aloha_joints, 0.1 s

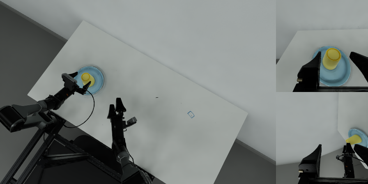R joints 64 92 -29 32 -56 97, 263 9 216, 78 62 -8, -32 28 -91, 99. L joints -11 76 -9 -9 -36 3, 301 266 114, 89 -6 -46, -7 -100 -1, 89. Camera 129 -204 1347, 21 13 -97, 52 -86 0
[-0.190, 1.330, -0.157, -0.154, -0.621, 0.051, 0.89, 1.114, 1.606, -0.510, 0.552, -0.973, 1.687, 0.99]

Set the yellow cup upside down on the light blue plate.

[-0.228, 1.128, -0.136, -0.290, -0.464, 0.179, 0.91, 1.114, 1.606, -0.510, 0.552, -0.973, 1.687, 1.00]
